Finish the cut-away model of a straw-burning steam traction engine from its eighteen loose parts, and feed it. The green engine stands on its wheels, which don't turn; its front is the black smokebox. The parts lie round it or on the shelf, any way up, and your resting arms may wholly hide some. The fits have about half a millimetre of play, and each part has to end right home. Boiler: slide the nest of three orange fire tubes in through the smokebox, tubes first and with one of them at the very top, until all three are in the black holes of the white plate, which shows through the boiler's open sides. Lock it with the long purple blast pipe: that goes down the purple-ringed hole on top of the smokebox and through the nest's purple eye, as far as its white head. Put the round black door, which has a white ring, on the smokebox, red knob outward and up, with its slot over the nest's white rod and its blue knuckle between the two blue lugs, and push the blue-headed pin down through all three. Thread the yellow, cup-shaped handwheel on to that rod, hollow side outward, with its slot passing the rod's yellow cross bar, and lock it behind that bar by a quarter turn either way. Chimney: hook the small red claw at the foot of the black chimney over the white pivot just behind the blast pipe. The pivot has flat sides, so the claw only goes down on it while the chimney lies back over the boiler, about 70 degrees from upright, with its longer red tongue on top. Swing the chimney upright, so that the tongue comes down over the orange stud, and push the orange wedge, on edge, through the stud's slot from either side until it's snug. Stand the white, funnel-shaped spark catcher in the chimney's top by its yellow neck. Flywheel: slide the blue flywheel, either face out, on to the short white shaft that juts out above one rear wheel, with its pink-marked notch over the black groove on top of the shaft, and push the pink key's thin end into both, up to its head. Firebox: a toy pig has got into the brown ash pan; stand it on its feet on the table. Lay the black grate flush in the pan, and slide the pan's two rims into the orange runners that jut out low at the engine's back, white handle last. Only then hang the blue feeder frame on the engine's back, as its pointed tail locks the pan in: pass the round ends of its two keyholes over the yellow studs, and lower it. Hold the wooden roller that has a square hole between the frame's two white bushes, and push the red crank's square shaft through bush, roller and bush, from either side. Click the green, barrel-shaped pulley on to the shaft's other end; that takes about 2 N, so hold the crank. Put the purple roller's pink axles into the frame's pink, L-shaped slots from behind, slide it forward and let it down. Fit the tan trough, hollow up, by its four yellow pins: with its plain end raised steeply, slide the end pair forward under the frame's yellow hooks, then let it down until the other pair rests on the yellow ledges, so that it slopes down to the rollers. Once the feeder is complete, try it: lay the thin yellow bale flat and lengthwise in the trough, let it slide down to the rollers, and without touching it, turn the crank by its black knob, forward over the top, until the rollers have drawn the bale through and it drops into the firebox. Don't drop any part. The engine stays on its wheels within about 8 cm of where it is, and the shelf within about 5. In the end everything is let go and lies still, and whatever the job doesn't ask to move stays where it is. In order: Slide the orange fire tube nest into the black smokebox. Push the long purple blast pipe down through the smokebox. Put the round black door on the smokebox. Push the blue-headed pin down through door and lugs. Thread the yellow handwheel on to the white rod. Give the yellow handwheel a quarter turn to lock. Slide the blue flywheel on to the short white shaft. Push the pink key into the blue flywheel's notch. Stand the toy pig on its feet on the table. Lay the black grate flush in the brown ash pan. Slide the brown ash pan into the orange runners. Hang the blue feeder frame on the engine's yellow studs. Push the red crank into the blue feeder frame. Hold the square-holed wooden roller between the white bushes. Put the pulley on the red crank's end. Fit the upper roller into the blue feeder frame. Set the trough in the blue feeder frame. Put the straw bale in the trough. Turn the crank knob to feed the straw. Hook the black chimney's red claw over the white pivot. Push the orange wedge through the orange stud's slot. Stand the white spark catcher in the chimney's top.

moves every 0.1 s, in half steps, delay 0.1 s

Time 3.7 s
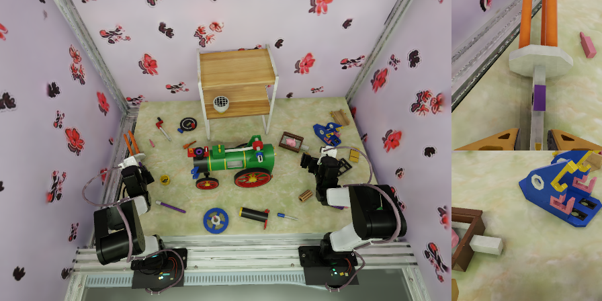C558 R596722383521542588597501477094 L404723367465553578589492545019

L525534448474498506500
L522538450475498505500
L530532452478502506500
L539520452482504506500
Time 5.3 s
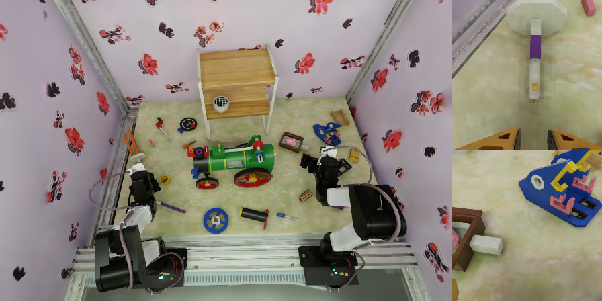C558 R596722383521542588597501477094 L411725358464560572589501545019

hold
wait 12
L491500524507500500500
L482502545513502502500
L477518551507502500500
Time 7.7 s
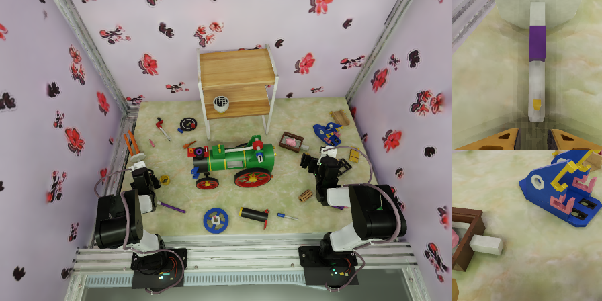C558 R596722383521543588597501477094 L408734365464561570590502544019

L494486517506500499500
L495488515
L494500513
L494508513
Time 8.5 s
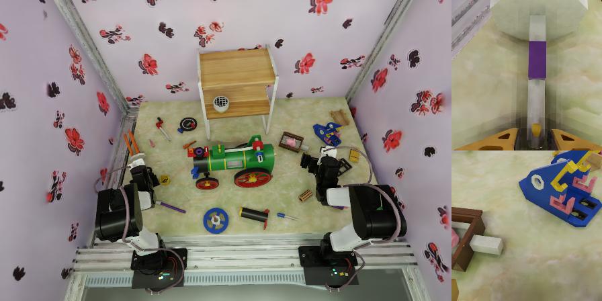C558 R596722383521543588597501477094 L406735369464561571590501544019

L493502516
L495498512
L498496508
L499496505
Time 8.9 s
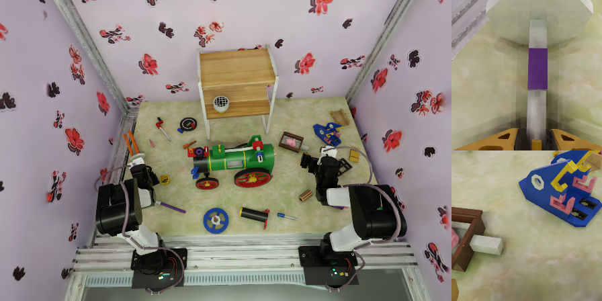C558 R596722383521543588597501477094 L405736371464560571590501544019

hold
L499498503501500502481
L499498503501500502481
L498498501500500500491
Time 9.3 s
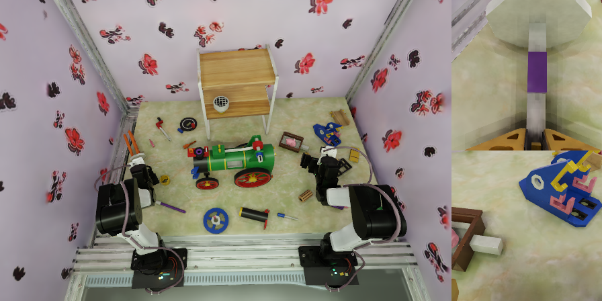C558 R596722383521543588597501477094 L405736371464560572590501544010

L498498501500500500491
L498498501500500500491
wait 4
L503502494495500499491
L505506488492500498491
L506494487492500498491
L505482485492502498491
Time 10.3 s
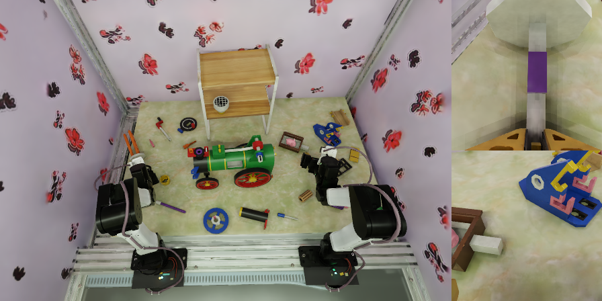C558 R596722383521543588597501477094 L405736371464560571590501544010

L513454502501514497491
L519428521511528498491
L490432518515534505491
L460450507512536512491
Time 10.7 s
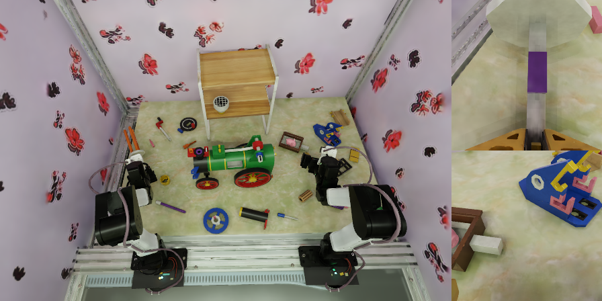C558 R596722383521543588597501477094 L405727373470557577593499537010

L467478496506528510491
L480480502508534514491
L494476513510540517491
L491470517515544521491
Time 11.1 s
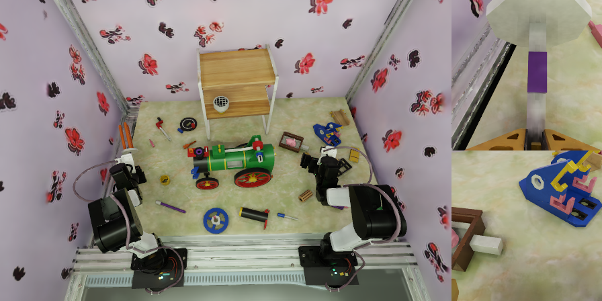C558 R596722383521543588597501477094 L397725371476555580596503526010

L485464518520544526491
L495460519522546529491
L501458521523546531491
L504456519523546531491
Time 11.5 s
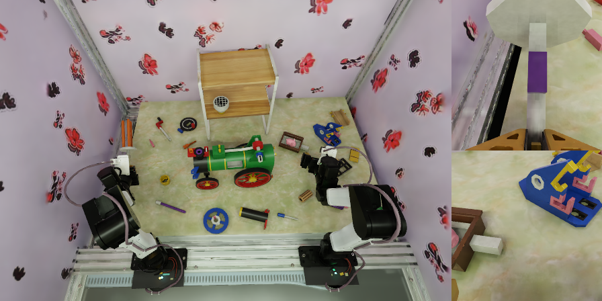C558 R596722383521543588597501477094 L393722372485548587599513510010

L505456516524544532491
L507458512524544532491
L511460510524542532491
L514460508525542534491
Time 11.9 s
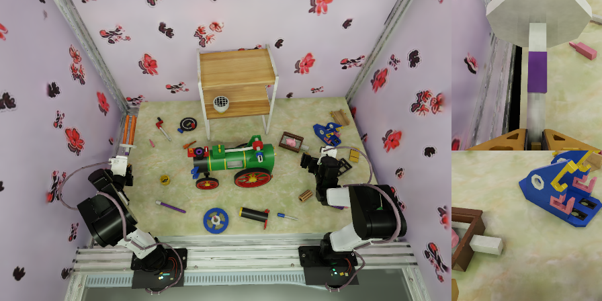C558 R596722383521543588597501477094 L391718373494538592596526495010

L515460505525540534491
L517462502526540536491
L517462502526538536491
L520464498526536536491
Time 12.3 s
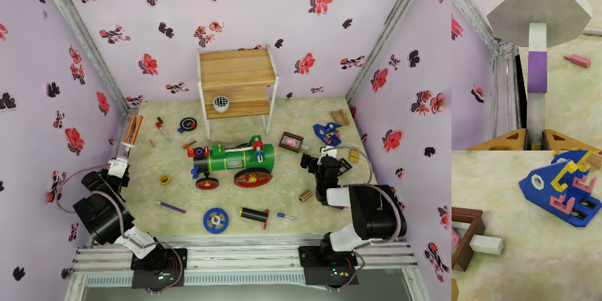C558 R596722383521543588597501477094 L391714373502529596590541485010

L521464497524536537491
L522466494524534537491
L523470491524534537491
L526474489523534535491
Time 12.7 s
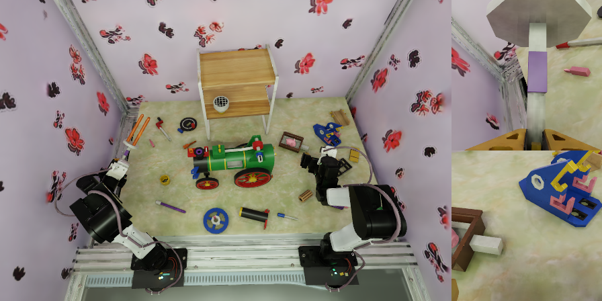C558 R596722383521543588597501477094 L392709372513519597577560478011

L527476487523532535491
L529476485523530535491
L530478484523530535491
L531482482523530535491
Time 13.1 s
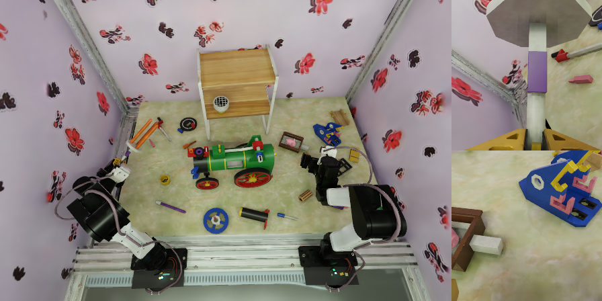C558 R596722383521543588597501477094 L393705370522511597561576477011

L533486481521528536491
L534490480519526533491
L533494481517524529491
L531500482513520522491
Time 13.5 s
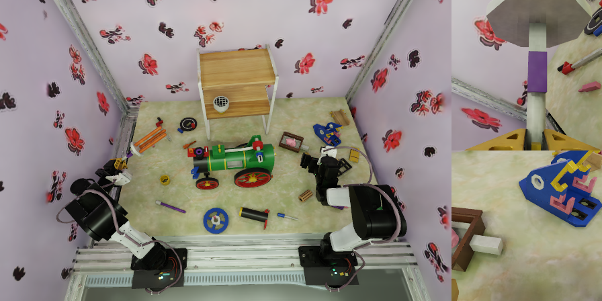C558 R596722383521543588597501477094 L396701368532505595543589481011

L530506480511518519491
L530508480509516516491
L530510480508514514491
L528514481505512509491
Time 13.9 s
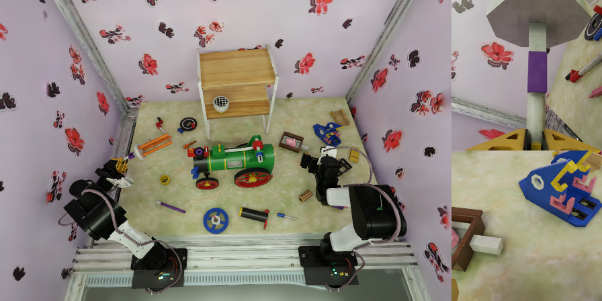C558 R596722383521543588597501477094 L398699367538501593529595487011

L523518484501508502491
L518520487495506496491
L516522491493504492491
L514522492492502491491
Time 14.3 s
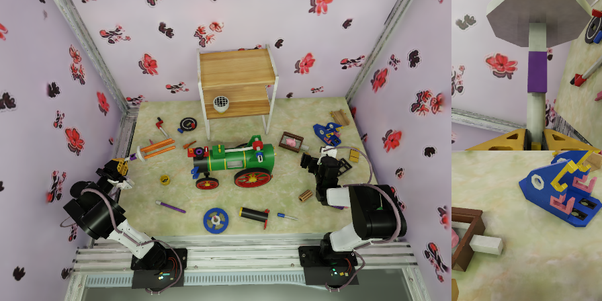C558 R596722383521543588597501477094 L399698366541500591522597490011

L514522492490502487491
L512520493491502489491
L507514496494502490491
L503510498495500491491
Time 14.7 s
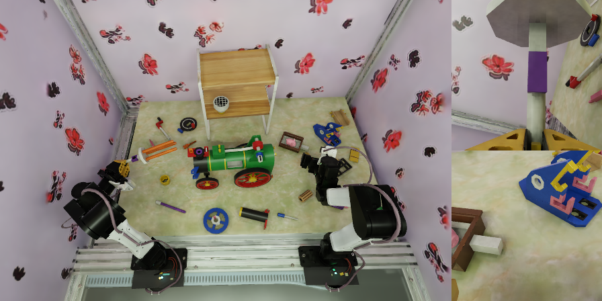C558 R596722383521543588597501477094 L401700365541501591525596487011

L502506499496500493491
L502504499
hold
L509500495504504507491
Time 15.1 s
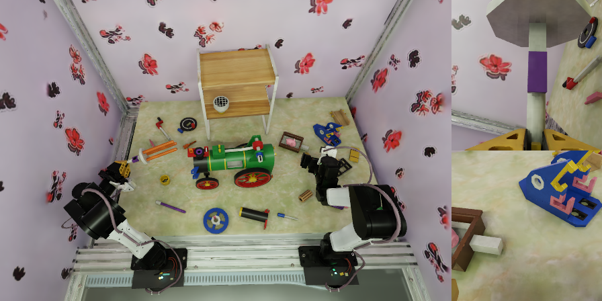C558 R596722383521543588597501477094 L401700365541502591526595486011

L519498489511510519491
L527496487516514528491
L534492487522516533491
L532490488522514533491
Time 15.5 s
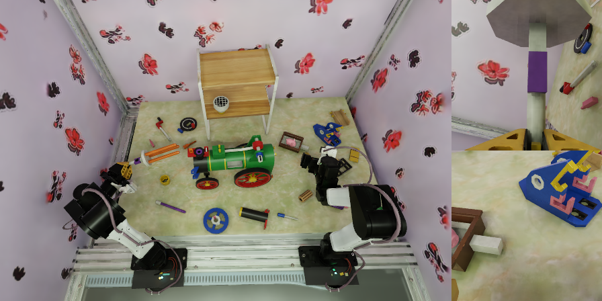C558 R596722383521543588597501477094 L404701363545501589522597488011

L531490489521512532491
L526488494521508532491
L526488496520508530491
L528490500518506527491
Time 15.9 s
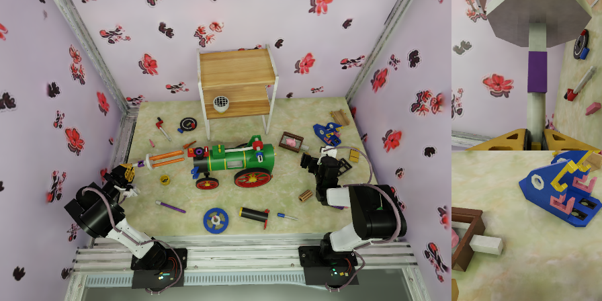C558 R596722383521543588597501477094 L407701361549500587513599493011

L526490501517506525491
L530490503516504523491
L532488507515502521491
L535488507514500520491
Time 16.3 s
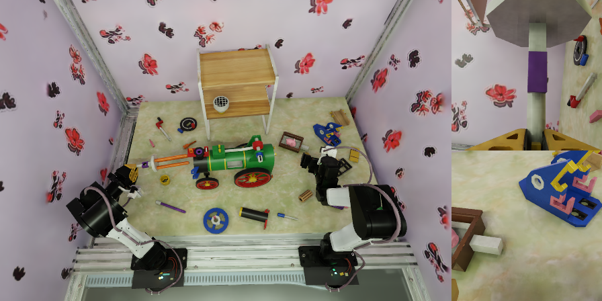C558 R596722383521543588597501477094 L412702361552500585508600495011

L536482509515498517491
L529478511515494517491
L528478512514492515491
L526476513515492517491
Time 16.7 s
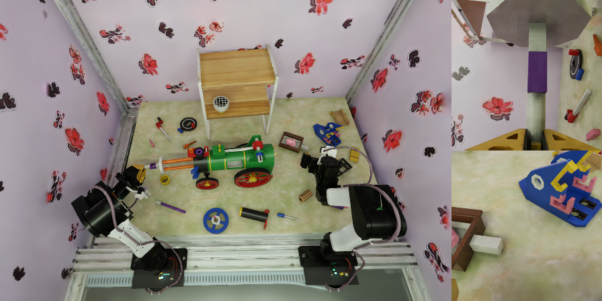C558 R596722383521543588597501477094 L419703361555501584507600495011

L526476513514492515491
L526480513512490512491
L525482511511490510491
L525482511511490510491
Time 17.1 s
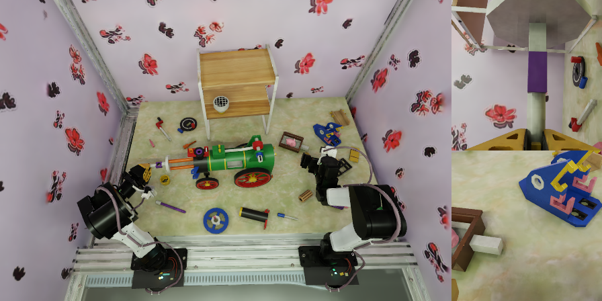C558 R596722383521543588597501477094 L425702362555501584505600496011

L525480511512490512491
L526480513512490512491
L526480513511490510491
L523484512510490508491
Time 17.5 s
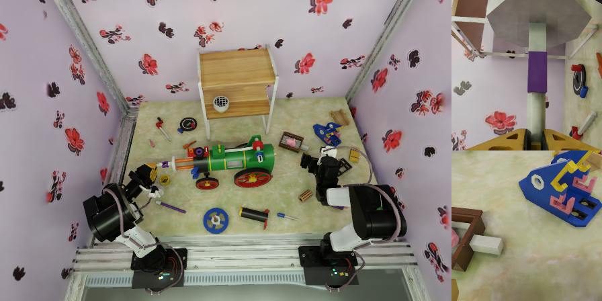C558 R596722383521543588597501477094 L431702363555500584504600497011

L523484512510490508491
L522484510510490508491
L522482510511492510491
L518480510511492510491
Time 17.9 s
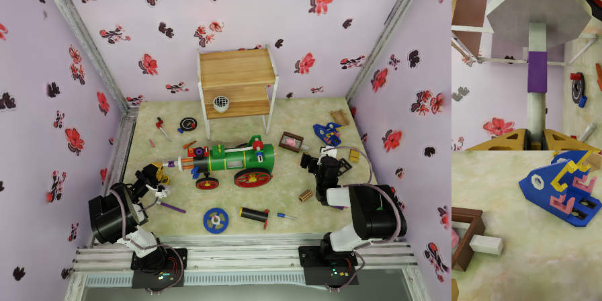C558 R596722383521543588597501477094 L436702363555501584504600496011

L515480510510492508491
L514482508510492508491
L514484508511492507491
L511484507511492507491
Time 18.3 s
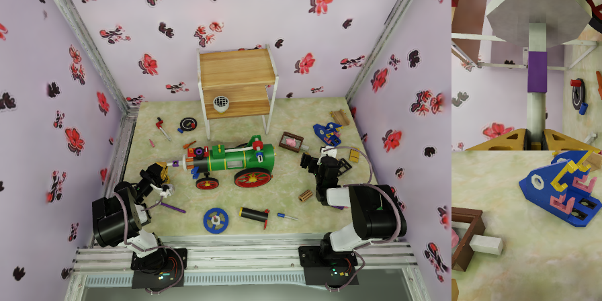C558 R596722383521543588597501477094 L440702363555501583504600496011

L510480508512492509491
L508478509512492509491
L508476509514492508491
L510478506514494508491
